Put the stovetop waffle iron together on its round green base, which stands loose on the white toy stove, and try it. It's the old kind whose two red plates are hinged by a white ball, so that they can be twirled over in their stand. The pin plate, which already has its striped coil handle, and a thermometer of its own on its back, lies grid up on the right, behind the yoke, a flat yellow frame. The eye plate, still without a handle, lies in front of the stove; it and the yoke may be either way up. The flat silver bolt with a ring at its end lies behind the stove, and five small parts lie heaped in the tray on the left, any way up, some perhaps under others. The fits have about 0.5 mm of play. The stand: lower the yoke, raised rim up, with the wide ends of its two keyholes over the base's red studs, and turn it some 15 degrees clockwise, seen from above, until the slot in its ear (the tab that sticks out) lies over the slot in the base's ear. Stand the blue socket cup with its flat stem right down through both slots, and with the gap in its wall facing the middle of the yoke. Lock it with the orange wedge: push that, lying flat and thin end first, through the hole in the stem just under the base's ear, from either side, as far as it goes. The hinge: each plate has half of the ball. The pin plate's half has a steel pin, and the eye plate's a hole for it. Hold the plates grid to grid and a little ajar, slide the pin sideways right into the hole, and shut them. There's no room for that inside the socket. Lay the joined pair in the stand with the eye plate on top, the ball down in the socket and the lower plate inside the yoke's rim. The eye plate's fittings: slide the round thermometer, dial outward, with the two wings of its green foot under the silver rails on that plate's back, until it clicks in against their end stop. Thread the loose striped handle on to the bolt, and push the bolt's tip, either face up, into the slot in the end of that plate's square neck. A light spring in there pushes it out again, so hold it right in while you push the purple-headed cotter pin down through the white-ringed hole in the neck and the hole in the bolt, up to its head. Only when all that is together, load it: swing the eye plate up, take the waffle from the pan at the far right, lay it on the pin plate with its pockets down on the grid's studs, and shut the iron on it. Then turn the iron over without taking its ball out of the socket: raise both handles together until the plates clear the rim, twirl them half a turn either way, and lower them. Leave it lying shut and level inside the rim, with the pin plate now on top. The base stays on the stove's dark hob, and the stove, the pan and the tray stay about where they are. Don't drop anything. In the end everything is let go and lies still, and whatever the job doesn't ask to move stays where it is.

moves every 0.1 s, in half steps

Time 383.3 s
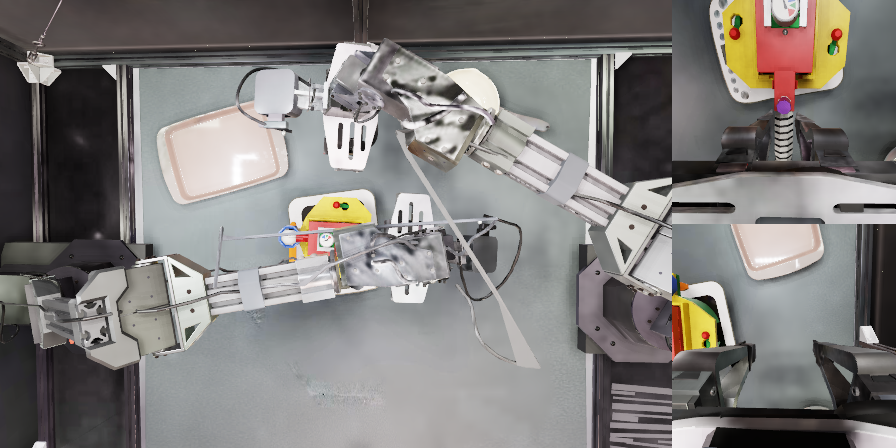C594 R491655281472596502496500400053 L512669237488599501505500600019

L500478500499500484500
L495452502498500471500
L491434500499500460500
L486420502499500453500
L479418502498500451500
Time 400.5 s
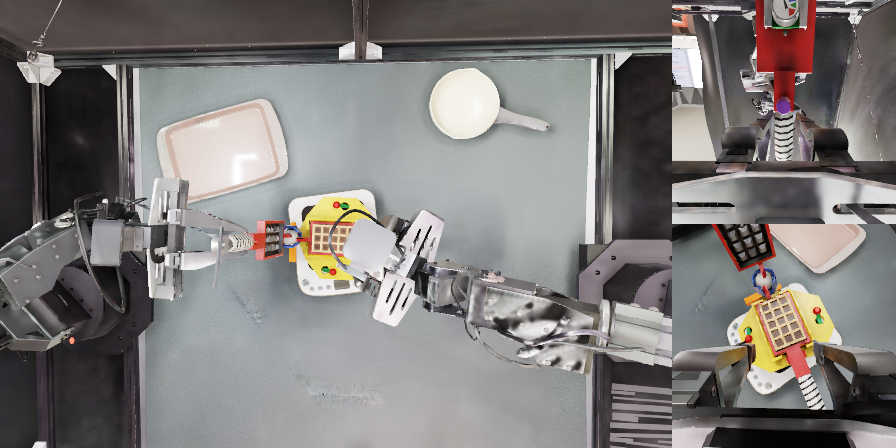C594 R500657237440578518458488410054 L466628240600502495505502600019

R540512518488522532500 L571496495507502547500
R540512518487520534500 L572498496509502548500
R543514516485518533500 L571504495509502548500
R545518512485516533500 L570510497509502546500
R546518510483514532500 L566514500511502543500
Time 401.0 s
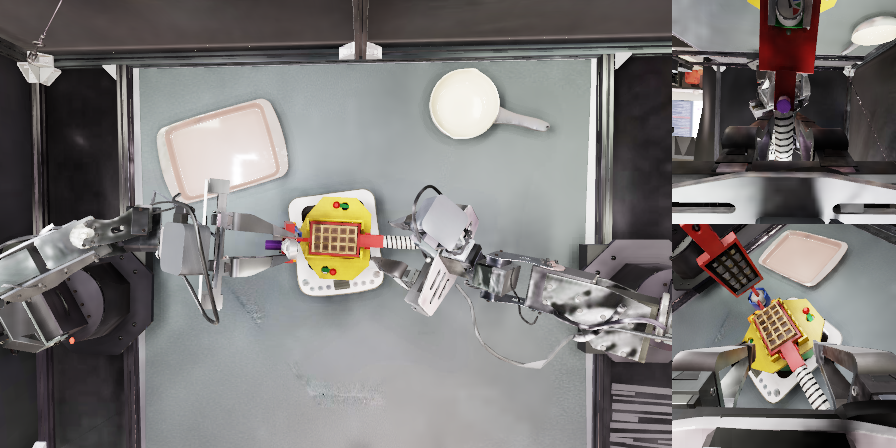C594 R507655239422560519452464420054 L481628238592538494504504600019

R548518511481514531500 L564516501512502541500
R548520505479510530500 L561522497512504541500
R550518501479508530500 L561526497511506543500
R552520497478504529500 L561530497513508543500
R554520494475504530500 L559534496512508545500
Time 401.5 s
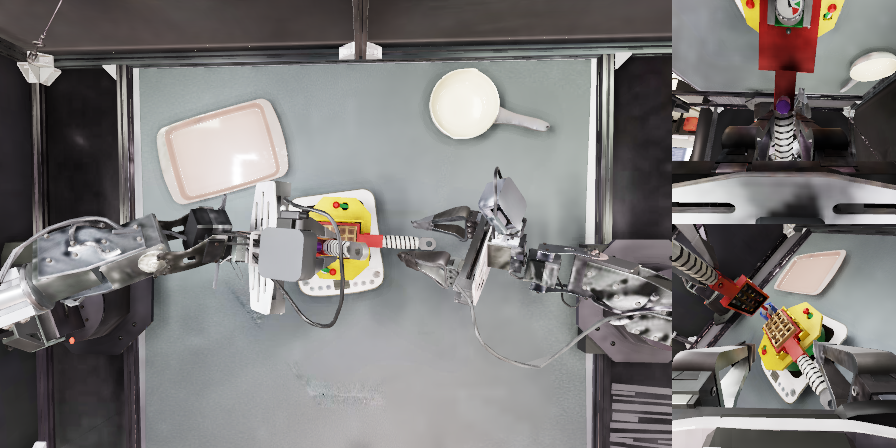C594 R516654240409539517460437433054 L494635238575566495504504600019

R555520490474502528500 L554540497511506547500
R555518486472500527500 L554540498509506546500
R553516485469500525500 L551536499509504544500
R554516483467500524500 L548536500509504544500
R550520481466498522500 L544538500509504544500
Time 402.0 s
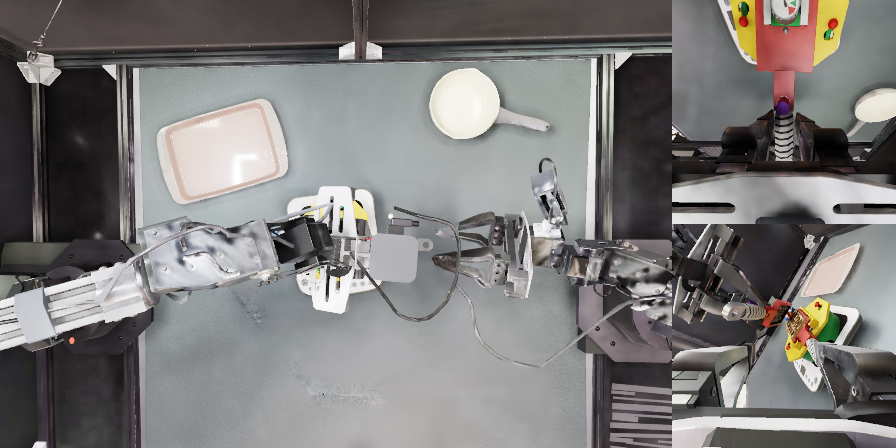C594 R525651237402517511479416450054 L505648237545589496505502600019

R550520481466498522500 L539540501507504543500
R547522484463498518500 L533532500506502536500
R544522485461498517500 L526522501505500531500
R539528492458498514500 L522512501505500522500
R534534498457500511500 L518504499503502517500
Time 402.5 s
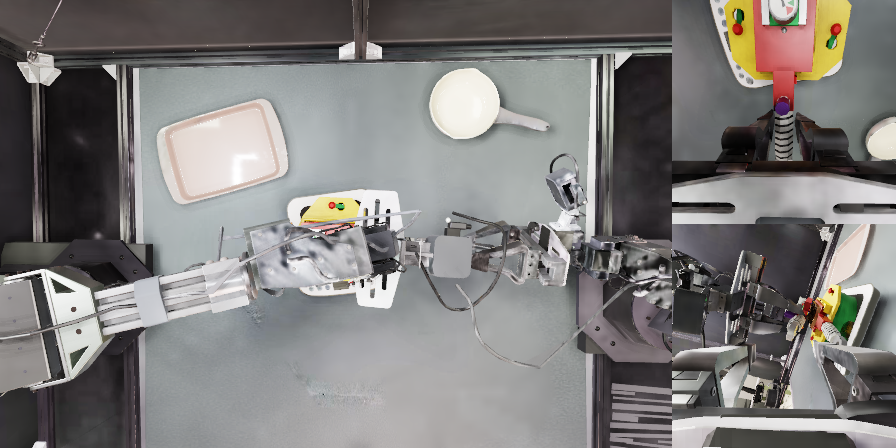C594 R532651235400501507497403475054 L509659237517599497505502600019

R522564501457502502500 L517500501503502512500
R511584501458502496500 L515496500503500512500
R507572499468500492500 L513488500504500506500
R499562497480500491500 L512484499505500504500
R495560497489500490500 L512482499504500502500
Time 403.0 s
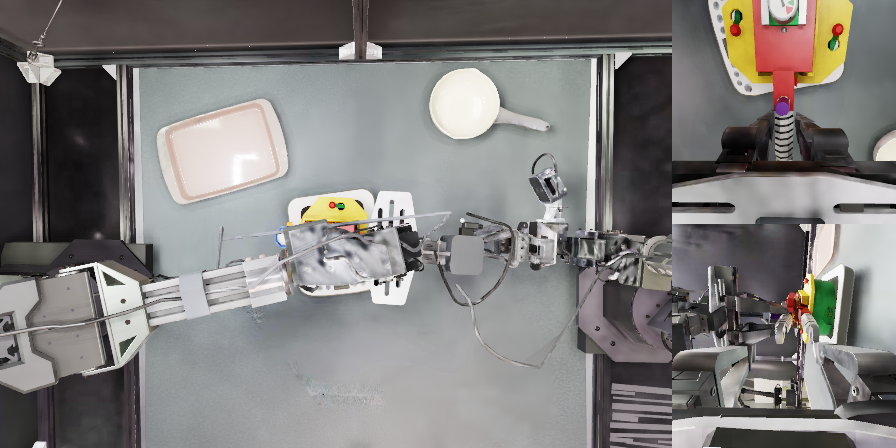C594 R533662237400502507497400497054 L511664237505600498505502600019

R493558492492500490500 L513482501504500502500
R494550489493498490500 L511480501
R497540488495498491500 L511476501503500497500
R504526491497498492500 L511476501503500499500
R507520490499498493500 L511478501504500502500
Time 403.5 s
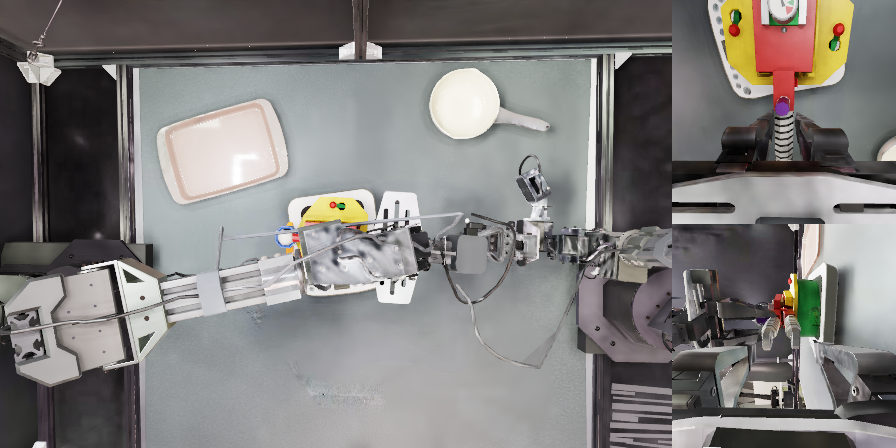C594 R530668237400505507495400500054 L511666237500600498506502600019

R509518491499500493500 L510482498504500502500
R509516491 L510482498504500502500
R510518489498498495500 L511482501504500502500
R507514490 L512482499504500502500
R505510494 L511480501504500502500
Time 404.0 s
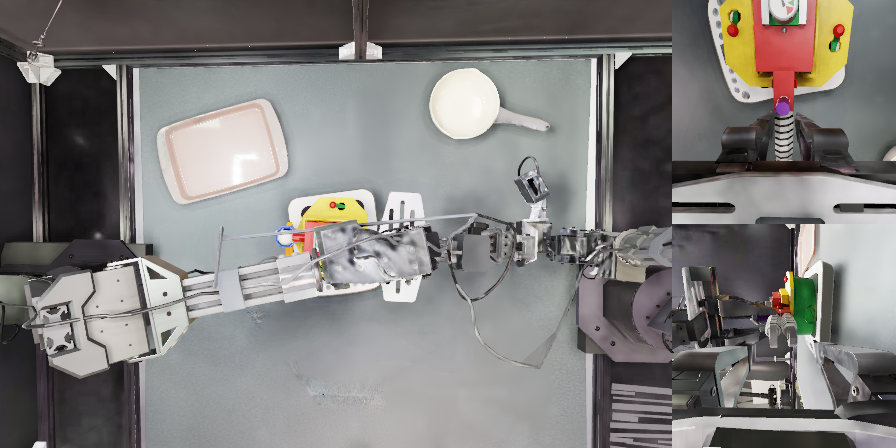C594 R531670236400506506494400500054 L511668237493600499505502600019

R505506498 L511484501504500502500
R505504498 L511482501
R504502500 L510480498
L509480500
L508482497
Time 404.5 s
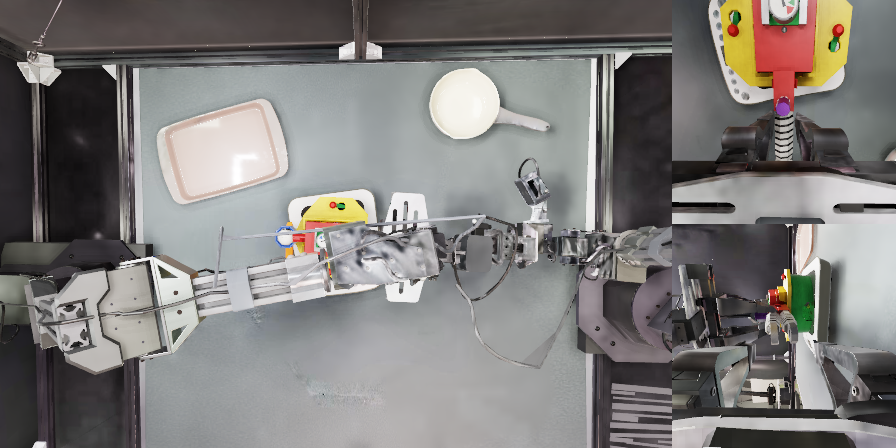C594 R531670235400507506493400500054 L511669237491600499505501600019

L508480497501500494500
L510480498501500494500
L509478500503500495500
L509480500503500495500
L507482499
L507484499
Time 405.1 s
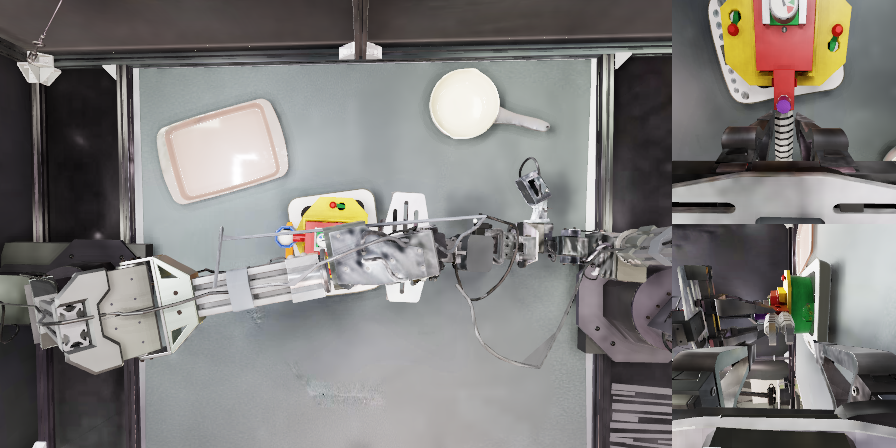C594 R531670236400507506493400500054 L512668237491600500505501600019

L507486499
L505486498
L505488498
L505488498
L503490497
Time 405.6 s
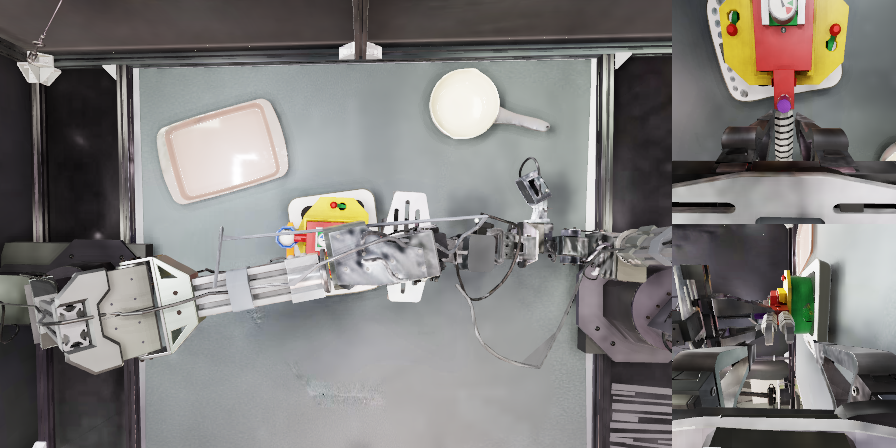C594 R531670236400507506493400500054 L512668237492600500505500600019

L501492498
L501494498
L501494498
hold
hold
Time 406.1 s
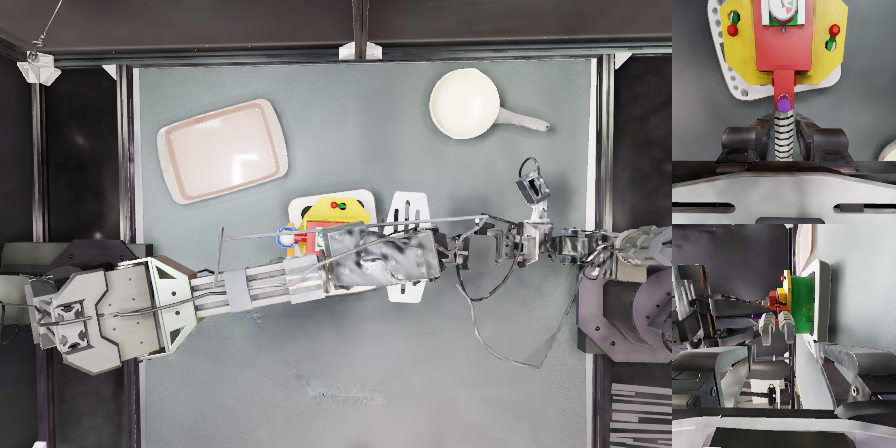C594 R531670236400507506493400500054 L512667237492600500505500600019

hold
hold
hold
hold
R483498499501500503500 L499504502500500500518
R469498501 L501504503500500500518
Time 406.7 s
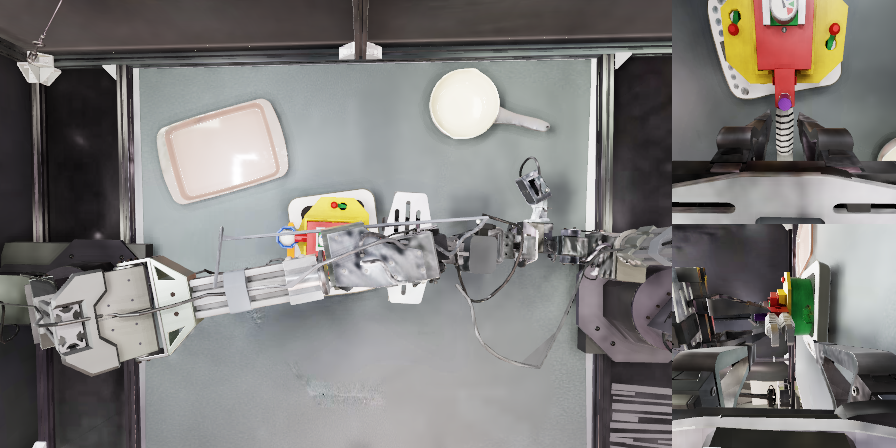C594 R531670236400507507493400500054 L513666237493600501505500600029

R454498499501498507500 L499506502499500502512
R448498498500498509500 L494508504
R446496502500498509500 L496508505
R445496499500498509500 L493510506
R446494502501498507500 L491486505
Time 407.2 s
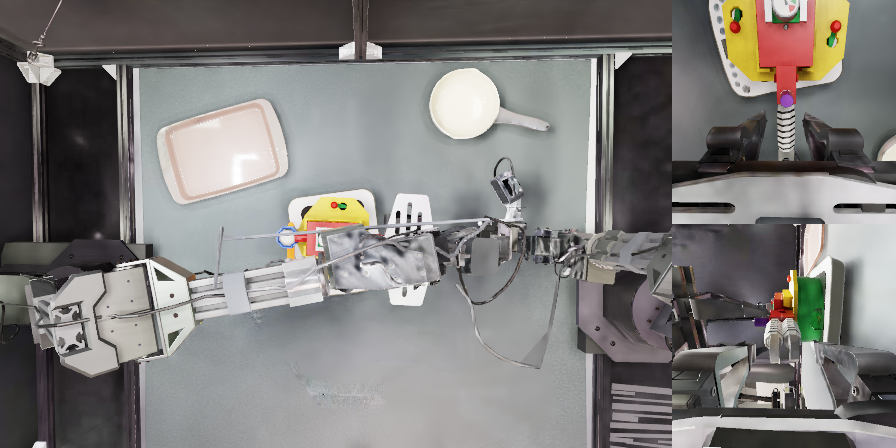C594 R521670236400502506498400500054 L513665237494600500505500600036

R445496499 L491460505
R462496500 L488436503502498496500
R478498499 L481426502502496492500
R488496501 L475420502503496488500
R491498500 L463430498502496490500
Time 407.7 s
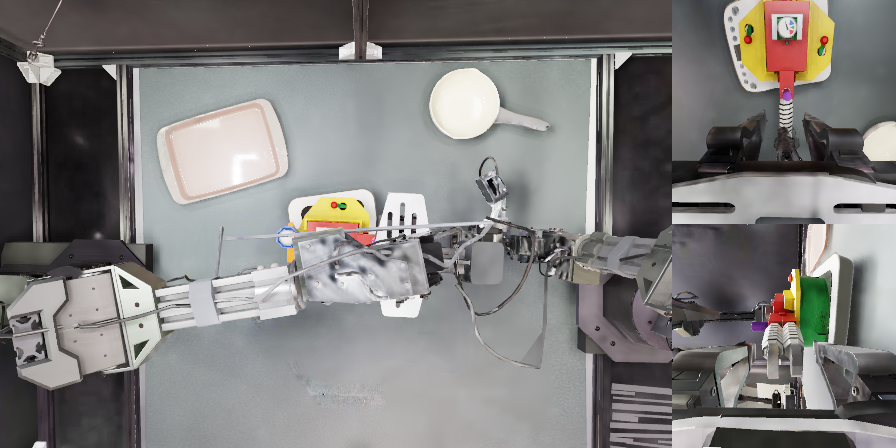C594 R516670236400501506499400500054 L510650237500600501504499600036

R489498499 L455436497502496490500
R492498498 L454438494502494490500
R496498498 L467460496501496494500
R499500497500500500460 L461468493500496496500
R498500499500500500460 L452466493501496494500
